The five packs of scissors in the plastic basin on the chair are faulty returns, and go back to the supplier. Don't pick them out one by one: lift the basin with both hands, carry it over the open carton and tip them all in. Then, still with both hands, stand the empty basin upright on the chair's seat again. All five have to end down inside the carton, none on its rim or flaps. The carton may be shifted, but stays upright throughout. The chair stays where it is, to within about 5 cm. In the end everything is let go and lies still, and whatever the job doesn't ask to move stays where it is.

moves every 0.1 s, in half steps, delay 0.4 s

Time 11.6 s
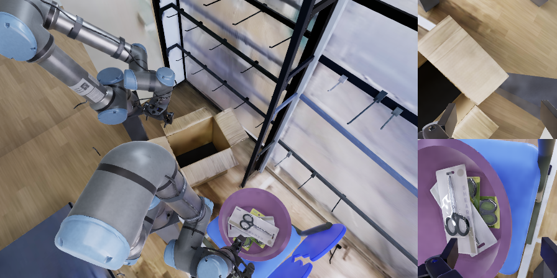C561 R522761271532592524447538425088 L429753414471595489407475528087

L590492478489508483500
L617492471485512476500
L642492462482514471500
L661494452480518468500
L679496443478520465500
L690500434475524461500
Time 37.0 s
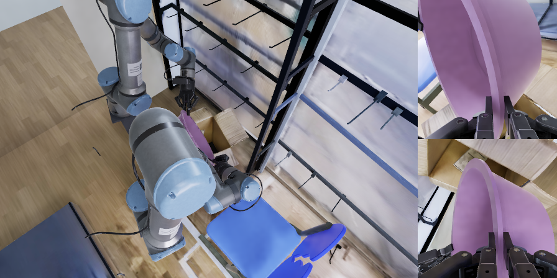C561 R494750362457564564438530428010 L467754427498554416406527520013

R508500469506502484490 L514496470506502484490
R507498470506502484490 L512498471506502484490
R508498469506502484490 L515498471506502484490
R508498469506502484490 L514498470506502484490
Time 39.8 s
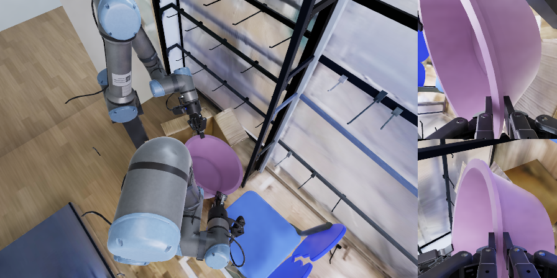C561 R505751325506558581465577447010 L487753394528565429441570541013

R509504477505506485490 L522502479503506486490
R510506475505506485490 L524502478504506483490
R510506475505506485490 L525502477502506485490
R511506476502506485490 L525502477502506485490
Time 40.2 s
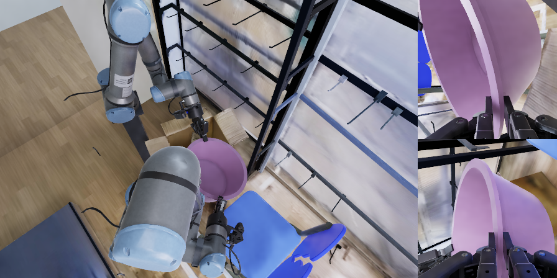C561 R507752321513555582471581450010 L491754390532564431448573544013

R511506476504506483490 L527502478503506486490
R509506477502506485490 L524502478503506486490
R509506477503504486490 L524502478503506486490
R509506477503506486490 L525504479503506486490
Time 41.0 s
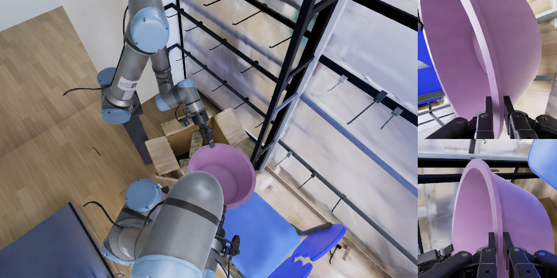C561 R511754312529547583484588456010 L500755382539561431467579551013

R509506477500506488490 L524502478502508489490
R510506479500506488490 L524502478502506489490
R510504479501506490490 L524502478501506490490
R512506478501506490490 L524504478501506490490
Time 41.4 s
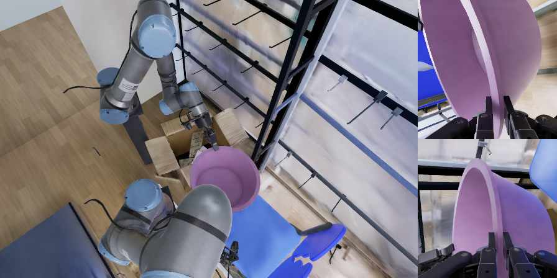C561 R512755308535543583488590458010 L504756379541559430474581553013

R510504479502504492490 L524502478500508493490
R509504480502504492490 L522502479500506493490
R510504479500504493490 L522502479500506493490
R510504479500506493490 L521504477500506493490
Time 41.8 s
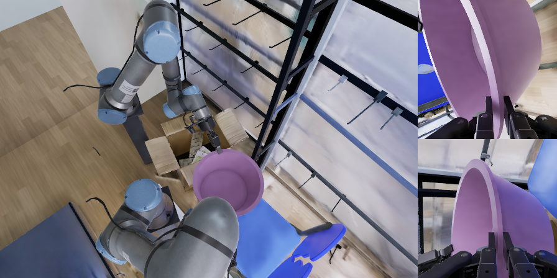C561 R514756304541541582493591458010 L509756375542557430481581555013

R512504478500506496490 L524504478500506493490
R510504479500506496490 L521502477500506496490
R510504479 L521502477499506498490
R509504477501504497490 L521502477499506498490
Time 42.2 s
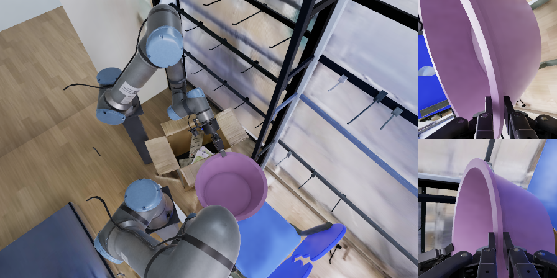C561 R516757300546538580496591459010 L514757371542555428488582556013

R511502476499506498490 L522502474499506498490
R512502478499506498490 L521502477
R510502479499506498490 L521504477499506498490
R509504477 L523506476
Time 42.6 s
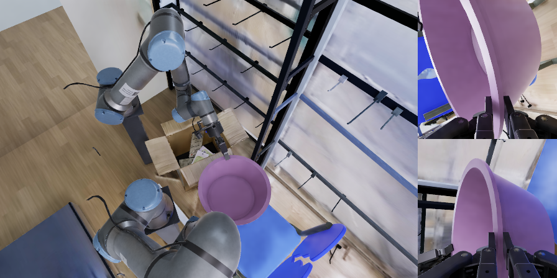C561 R518757297549537579497591460010 L517758368541555427491582556013

R509502477499506498490 L522504474499506498490
R509502477 L522504474498506501490
R509502477498506501490 L521504477498506501490
R509504477498506501490 L522504474498508501490
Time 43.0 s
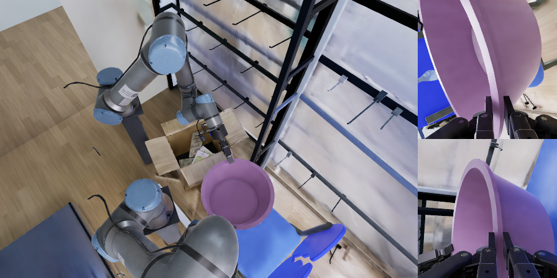C561 R520758293552536577496591459010 L522758364539554426494582556013

R509504477498508501490 L522504474500506500490
R509504480499506498490 L520504475500506500490
R509504480 L518504477499506498490
R509504480499504498490 L518504477499506498490
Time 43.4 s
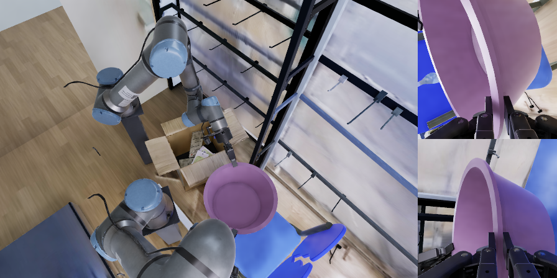C561 R522758289554537576495591459010 L526759360537553424495583556013

R508504479499506498490 L520504475499506498490
R508504479497506499490 L520506475498506501490
R509506480500506500490 L520508475498506501490
R510506479 L520508475498506501490
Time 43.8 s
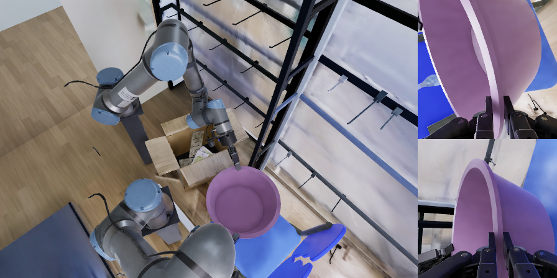C561 R523759285557537574494591459010 L530760356534553423497583556013

R511506476500504500490 L519506474499506498490
R509506477497504499490 L519506474
R512508478 L517508475
R514510477 L517512475498502501490
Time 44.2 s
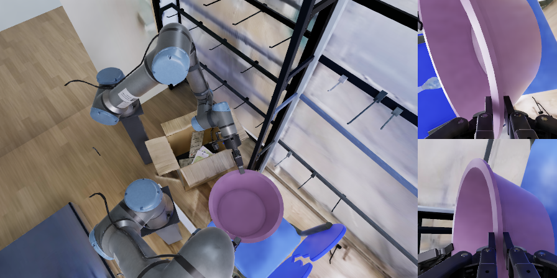C561 R525759282560537571493591459010 L534761352532553421499583555013

R517512478 L517512475
R515510479500502500490 L517512475497504499490
R516514480 L515516479
R514520481 L513522480
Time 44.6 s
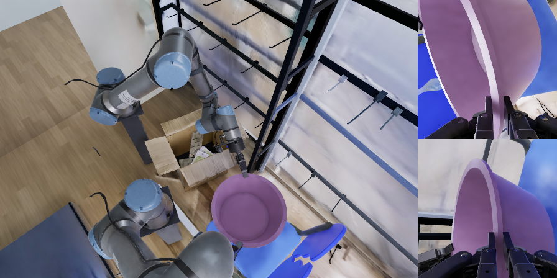C561 R527761277561537570492591458010 L538763348530552420501583555013

R514524481 L512524481
R513522483497500499490 L512524481
R510522486 L509524485
R508522490 L509522487
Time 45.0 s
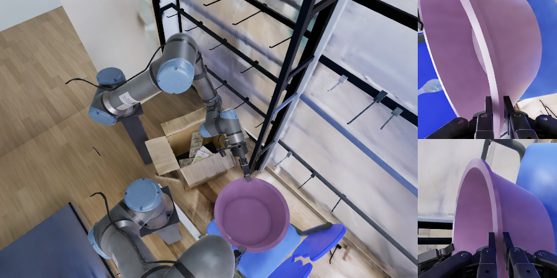C561 R529763274562537569492591458010 L541765344529551419502584554013

R507522493 L506520491
R507520493 L506518491
R506518494 L505518492
R506516494 L505516492
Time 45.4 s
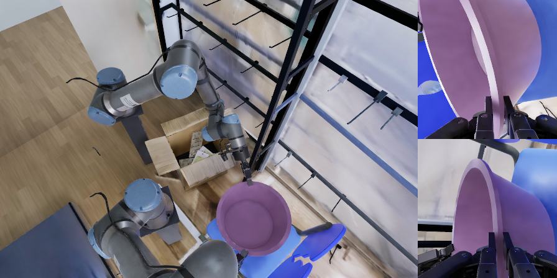C561 R532767271562538569492590458010 L543769342529551419502584554013

R504514495 L503514493
R504512495 L503512493
R504512495 L503512493
R503512498 L503512493
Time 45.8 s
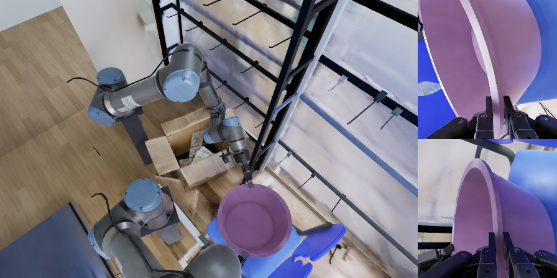C561 R533770270562538569492590458010 L544773340529551419502584554013

R503512498 L502510496
R502508499 L501508497
R503508498 L500508496
R502508499 L500508496
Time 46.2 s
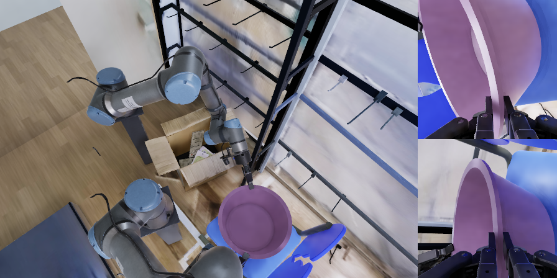C561 R534772269562538569492590458010 L545775339529551419502584554013

R503508498 L501508494
R502506499 L501506497497500499490
R502506499 L501504497
R500506500 L501504497
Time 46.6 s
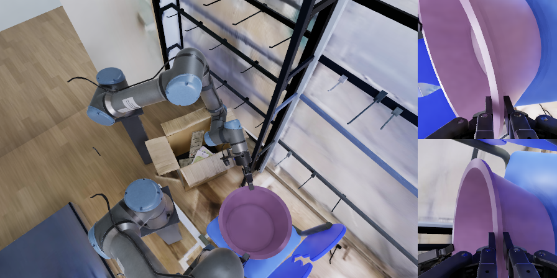C561 R534774269562538569492590458010 L545777339529551419502584554013

R502506499 L501504497
R502506499 L500504496
R502506499 L500504496
R502506499 L500504496
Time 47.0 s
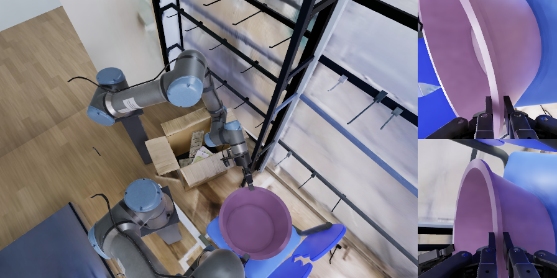C561 R534775268562538569492590458010 L546778339529551419502584553013

R502504499 L501504497
R502506499 L500504496
R502506499 L500504496
R502506499 L500504496
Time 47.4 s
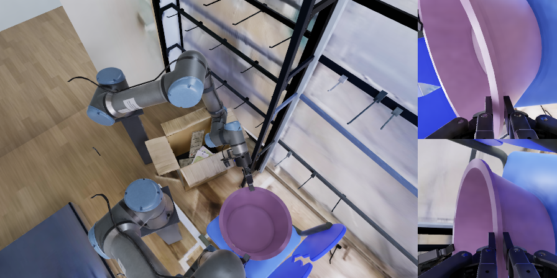C561 R535775268562538569492590458010 L546779339529551419502585553013

hold
hold
hold
hold
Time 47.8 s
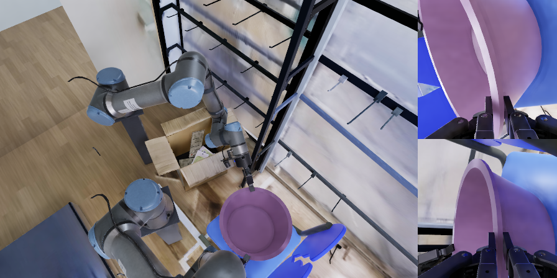C561 R535776268562538569492590458010 L546779338530551419502585553013

R500502500497500499540 L499500498500500500540
R497502499497500499540 L499500498500500500540
R497502499497500499540 L497500499500500500540
R497502499500500500540 L498500501500500500540
R499500498500500500534 L498498501500500500533
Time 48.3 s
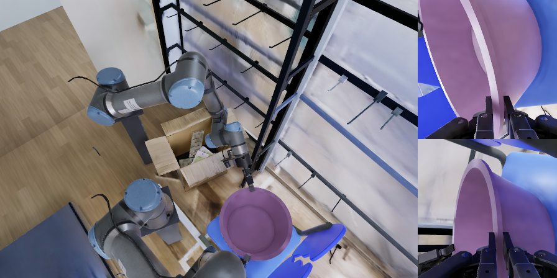C561 R535776268562538569492590457010 L546780338530550419502585553013

R499500498500500500521 L499498503500500500521
R490488488500500500508 L495486515500500500509
R482476478 L493474526
R471456466 L489458538
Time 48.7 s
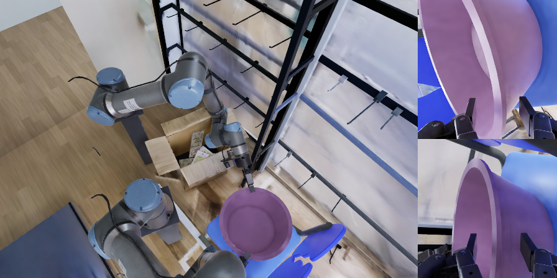C561 R535776268562538568492590457056 L546780338529550419502585553054

R469446465 L486454542
R468434464 L486450545
R469432465 L486450542
R476442473 L490460533
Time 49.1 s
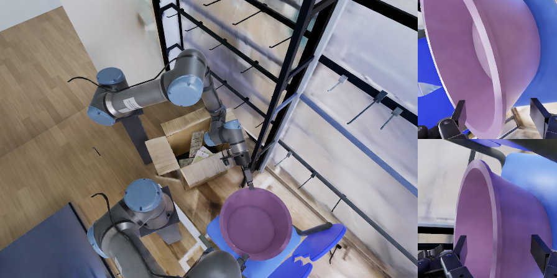C561 R532773265562538568492590457070 L544776342529551419502585553069

R483456480 L493468523
R494478490 L498484511
R498490494 L499492506
L501498502
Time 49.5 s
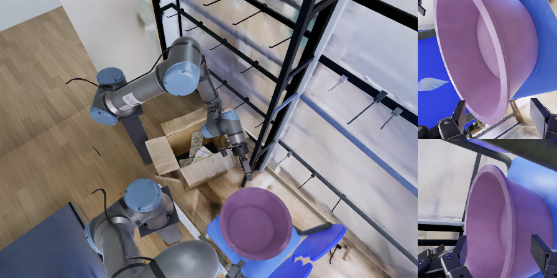C561 R527763259562538568492590457070 L542769348529551419502585553069

hold
hold
hold
hold
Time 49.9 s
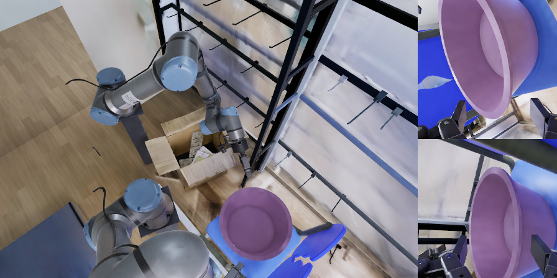C561 R525759257562538568492590457070 L541766350529551419502585553069

hold
hold
hold
hold
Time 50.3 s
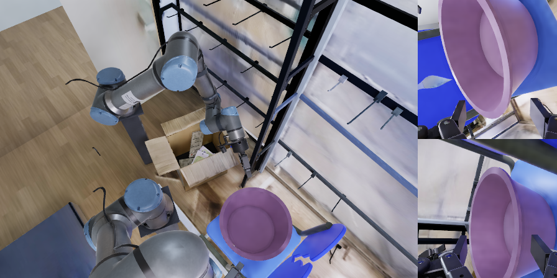C561 R525759257562538568492590457070 L541766350529550419502585553069

hold
hold
hold
hold
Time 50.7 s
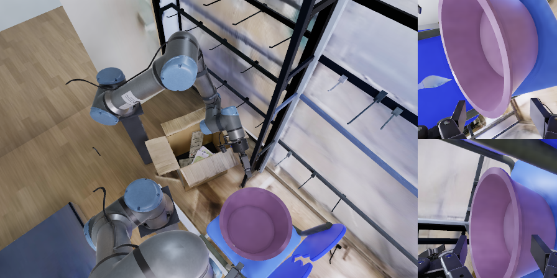C561 R525759257562538568492590457070 L541766350529550419502585553069

done
